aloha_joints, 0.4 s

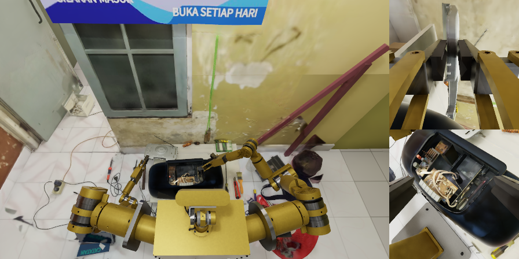R joints -62 74 69 -106 44 93 8, 403 -42 514, 18 57 -80, 69 -65 -31, 91. L joints 71 94 -130 -23 54 -39 -107, 568 386 284, 92 -29 -26, 25 -8 97, 14. Camera -183 32 1787, 56 -1 -83, -1 -100 1
[1.235, 1.640, -2.265, -0.397, 0.946, -0.682, -1.861, 0.15, -1.083, 1.294, 1.210, -1.851, 0.767, 1.618, 0.143, 1.00]

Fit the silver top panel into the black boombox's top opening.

[1.242, 1.647, -2.267, -0.413, 0.945, -0.689, -1.866, 0.00, -1.083, 1.294, 1.210, -1.851, 0.767, 1.618, 0.143, 1.00]
